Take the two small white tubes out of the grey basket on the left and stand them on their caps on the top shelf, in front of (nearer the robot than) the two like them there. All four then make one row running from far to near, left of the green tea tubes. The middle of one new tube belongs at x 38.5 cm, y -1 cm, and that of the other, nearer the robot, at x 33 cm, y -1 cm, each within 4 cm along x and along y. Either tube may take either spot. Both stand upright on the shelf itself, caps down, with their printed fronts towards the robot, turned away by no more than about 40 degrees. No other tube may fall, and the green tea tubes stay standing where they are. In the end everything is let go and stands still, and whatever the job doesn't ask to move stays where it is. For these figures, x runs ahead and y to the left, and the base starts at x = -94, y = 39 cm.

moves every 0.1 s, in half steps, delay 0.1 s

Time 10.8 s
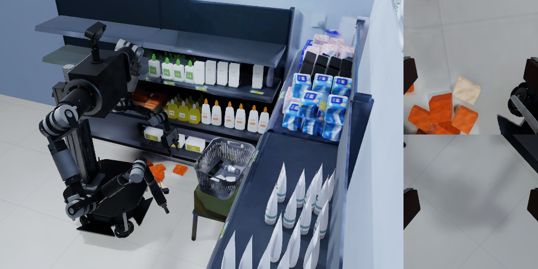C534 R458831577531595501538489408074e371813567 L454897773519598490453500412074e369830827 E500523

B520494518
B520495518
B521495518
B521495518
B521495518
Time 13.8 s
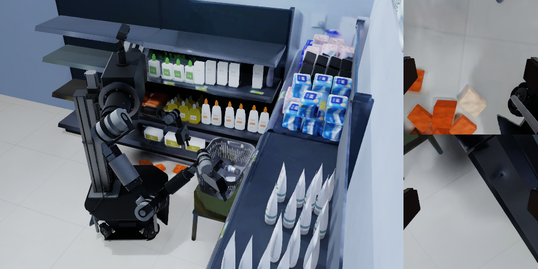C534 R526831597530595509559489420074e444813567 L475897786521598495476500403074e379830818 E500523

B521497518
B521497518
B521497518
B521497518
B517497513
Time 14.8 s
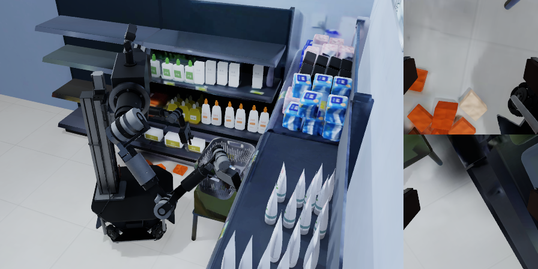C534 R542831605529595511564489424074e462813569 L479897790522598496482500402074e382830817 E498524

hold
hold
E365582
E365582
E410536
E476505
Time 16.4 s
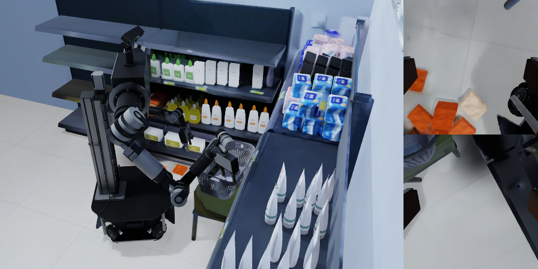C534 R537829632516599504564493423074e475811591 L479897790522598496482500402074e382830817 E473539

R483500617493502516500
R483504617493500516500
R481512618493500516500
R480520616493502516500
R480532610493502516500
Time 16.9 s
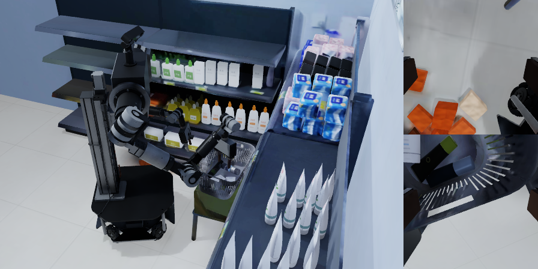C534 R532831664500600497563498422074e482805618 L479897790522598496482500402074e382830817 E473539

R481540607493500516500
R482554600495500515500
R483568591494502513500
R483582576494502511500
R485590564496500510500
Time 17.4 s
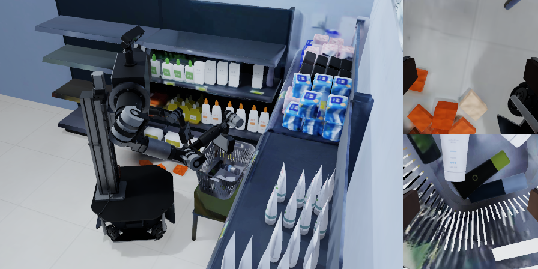C534 R528847691487599492562502421074e482798640 L479897790522598496482500402074e382830817 E473539

R488584546496500510500
R492574533497500508500
R493556525
R494542517497500503500
R496530512e511474517
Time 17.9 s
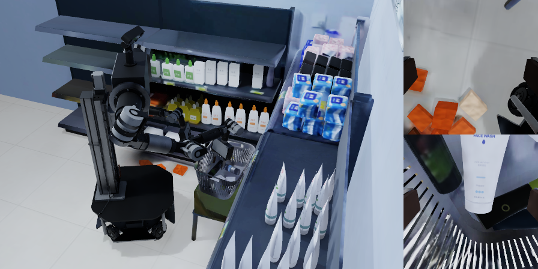C534 R526868701480597489562503421074e481792651 L479897790522598496482500402074e382830817 E473539

R497514508
R501506502
hold
hold
hold
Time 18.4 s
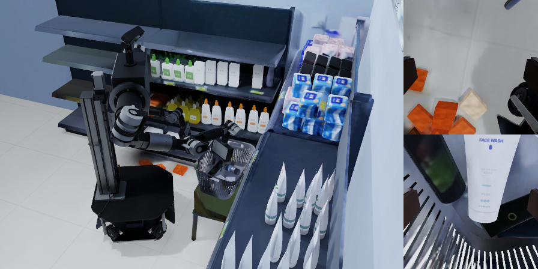C534 R526871703479597488562503421074e482789653 L479897790522598496482500402074e382830817 E473539

R505512496
R510524492500500496500
R513532488503500492500
R513542484503500492500
R509546484501498493500
R506546487501498493500
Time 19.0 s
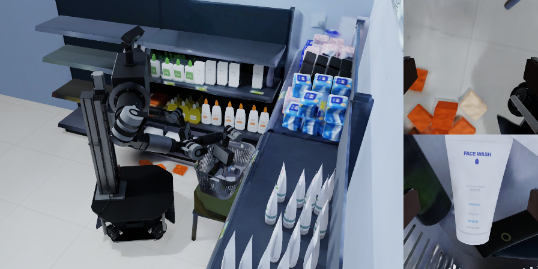C534 R529879700485598490562501421074e481793650 L479897790522598496482500402074e382830817 E473539

R501540491
R495536493
R497528497
R500500500 B500500500
R500500500
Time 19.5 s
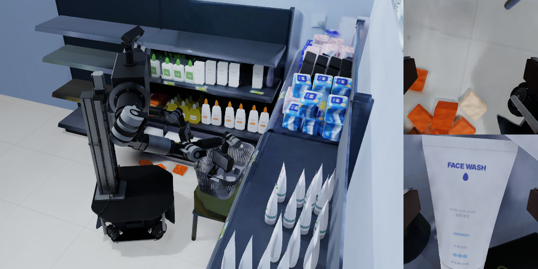C534 R530887699488599490562500422073e479795649 L479897790522598496482500402074e382830817 E473539

R503516501
R497504499
hold
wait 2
R500502500499504498500
R500504500499506498500
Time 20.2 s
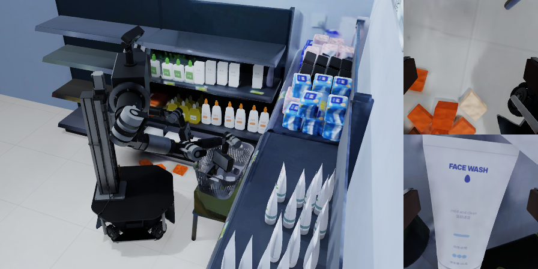C534 R530888699488599490562500421074e479794650 L479897790522598496482500402074e382830817 E473539

R500504500500506500500
R500504500499508498500
R500504500499508498500
R500504500500506500500
R500504500500506500500
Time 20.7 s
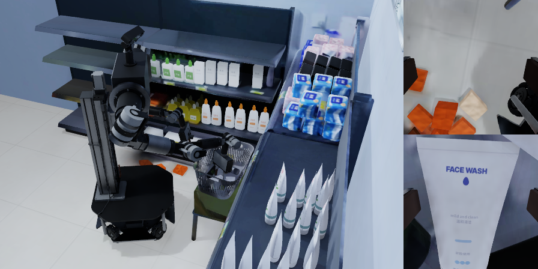C534 R530890699488599491557499418074e479795650 L479897790522598496482500402074e382830817 E473539

hold
R498504501499504498500
R498504501499506498500
R500504500
R500504500499504498500
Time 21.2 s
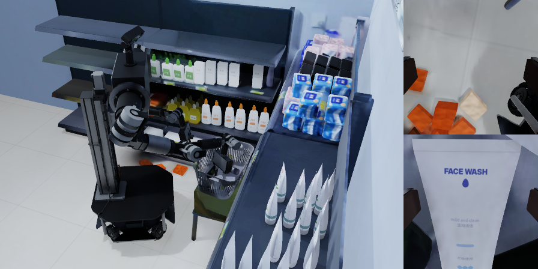C534 R529891699488599491554499416074e479795650 L479897790522598496482500402074e382830817 E473539

R500504500
R499506498
R500504500
R500504500
R500504500
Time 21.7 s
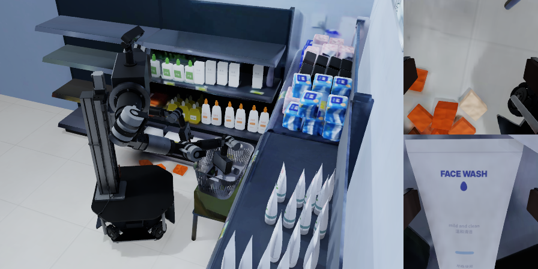C534 R529892698489599491553498415074e479795650 L479897790522598496482500402074e382830817 E473539

hold
hold
hold
hold
R500498500500502500494
R500498500500502500494
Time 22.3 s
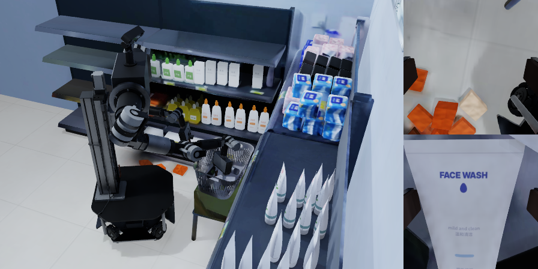C534 R529892698489599491553498415072e479795650 L479897790522598496482500402074e382830817 E473539

R500500500500500500488
R500500500500500500488
R500500500500500500488
R500500500500500500488
R500498500500500500488
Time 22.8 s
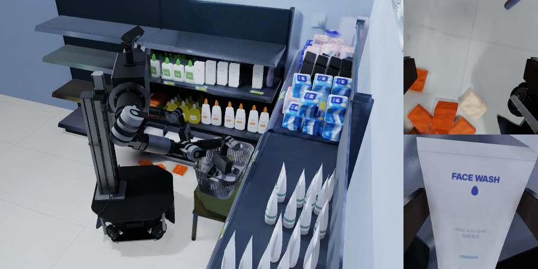C534 R529893698489599491553498415058e479795650 L479897790522598496482500402074e382830817 E473539

R500498500500500500494
R500500500500500500494
R500500500500500500494
R500500500500500500504
hold
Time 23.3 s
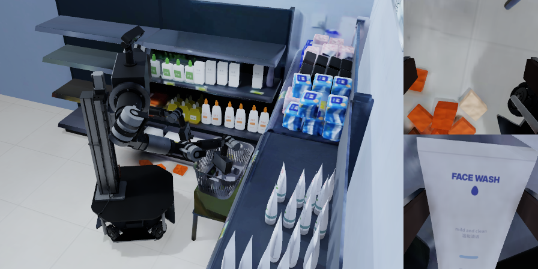C534 R529893698489599491553498415057e479795650 L479897790522598496482500402074e382830817 E473539

hold
R497480497
R492462497
R497444497
R504424499
R521404487494506491500
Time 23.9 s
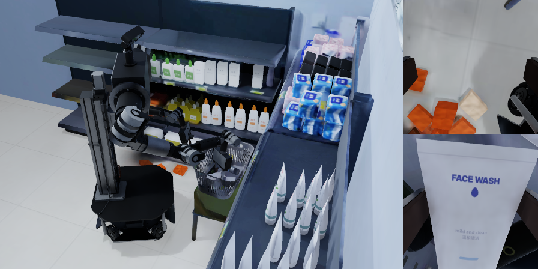C534 R528882698488599491553498415057e478798647 L479897790522598496482500402074e382830817 E473539

R534390478488510486500
R541390473484510483500
R544392470484512481500
R544394465485514478500
R546394460484514476500
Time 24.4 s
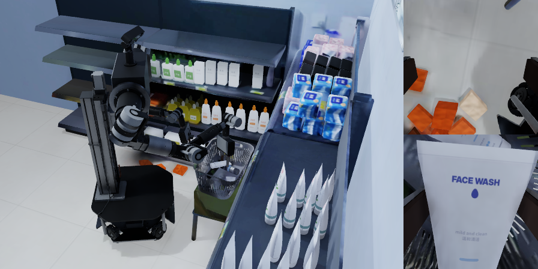C534 R537853690501598478543480412058e483795644 L479897790522598496482500402074e382830817 E473539

R541396451483514474500
R539396446484516470500
R534400439483516468500
R530402434483516468500
R528404431484518465500
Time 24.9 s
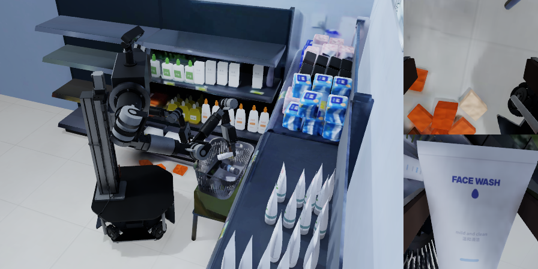C534 R547824675522589460520456413058e490790639 L479897790522598496482500402074e382830817 E473539

R527404427483518464500
R525406423483518462500
R523408422484520461500
R520408421484518461500e513496469
R519406419484518461500e510500470
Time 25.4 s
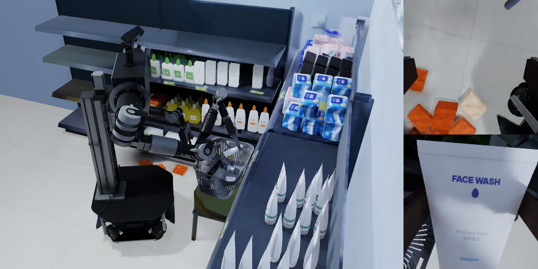C534 R554798654542569441485441421058e497786629 L479897790522598496482500402074e382830817 E473539

R514408423487518462500
R513406424487518462500
R512402426487518462500e514490471
R510400429487518462500e506494478
R506402433490518463500
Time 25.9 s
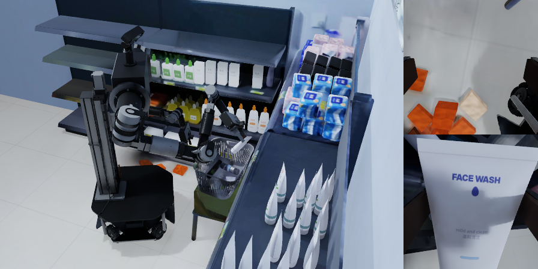C534 R558771633551542425450443434057e502783620 L479897790522598496483500402074e382830817 E473539

R504396436491516462500
R502392441493516462500e511484485
R499390444494516464500e504490499
R493394449497514467500
R493388451499512466500
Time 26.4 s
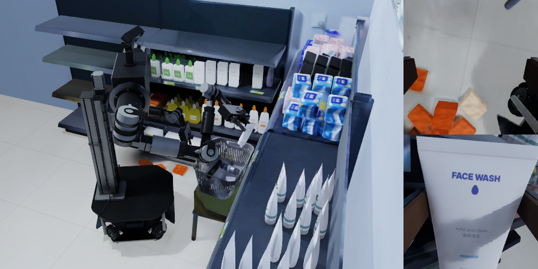C534 R558741616549518415423463448057e506778615 L479897790522598496482500402074e382830817 E473539

R499394442500512468500e497498519
R502404435501510471500e496500517
R513422419501506476500
R522434405500504478500
R531452395500502485500e497510467
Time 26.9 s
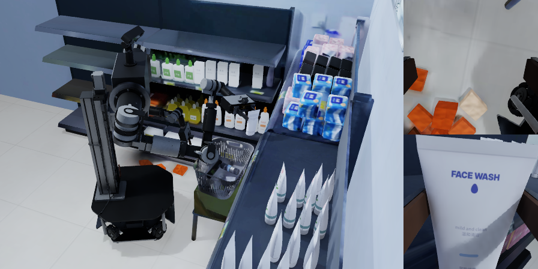C534 R560715597545504411412486455057e507775613 L479897791522598496483500402074e382830817 E473539

R540474389501500491500e490520470
R544496388501496497500
R545504387502494499500
R545504387502492499500e485520452
R545506385501490502500e483524457
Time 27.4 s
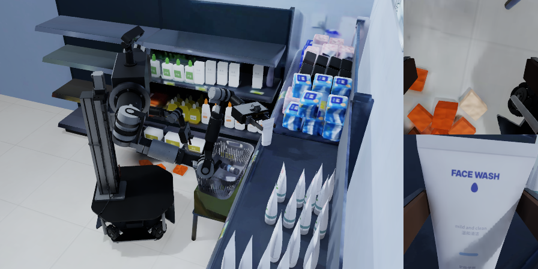C534 R572709567549501413413492451057e505779598 L479897791522598496483500402074e382830817 E473539

R545514387501486502500
R543510386500482500500
R540512385500474500500
R540514385500468500500e460522415
R535518400501472502500e461518429
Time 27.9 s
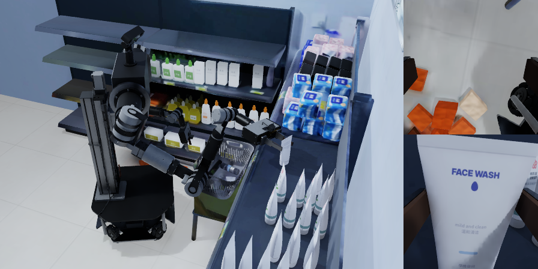C534 R585711537566501425425492434057e498784579 L479897791522598496483500402074e382830817 E473539

R531522416503476501500
R529518437500482500500
R524518454500486500500
R517514472500490500500
R510510481500494500500
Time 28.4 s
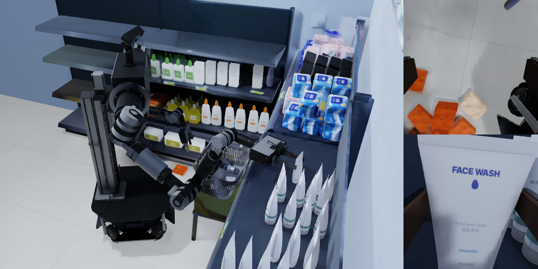C534 R593716518580501440440493421057e489787563 L479897790522598496482500402074e382830817 E473539

R505504491
hold
hold
hold
R503502501499500503500
R503504501
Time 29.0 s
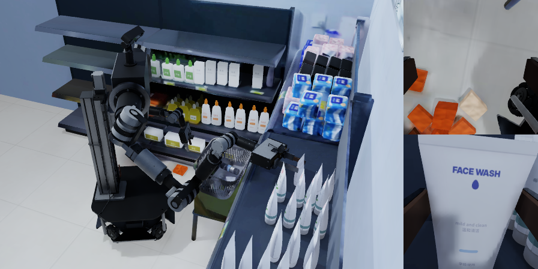C534 R594717517581501441441492419057e488787561 L479897790522598496482500402074e382830817 E473539

R503502501
R503504501
R501504502501500502500
hold
R501502502
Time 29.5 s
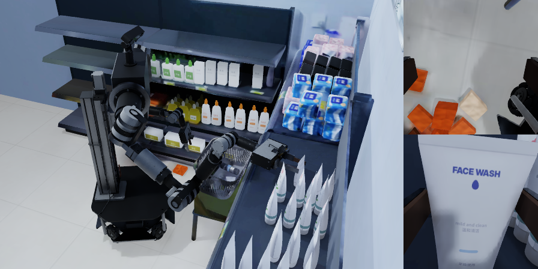C534 R594718517581502441441492419057e488787561 L479897790522598496482500402074e382830817 E473539

R503504501
R503504501499500503500
R501504504
R501502502
R503502501
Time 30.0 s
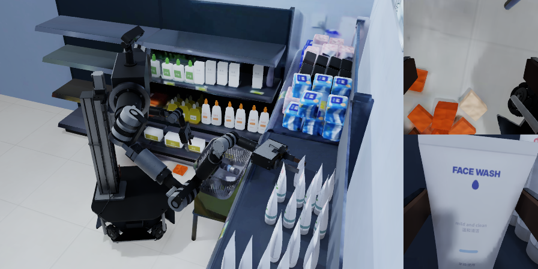C534 R595719517581503441442490419057e488787561 L479897790522598496482500402074e382830817 E473539

R503504501e504502511
R500504500e504502511
R500504500
hold
R500504500
R500504500
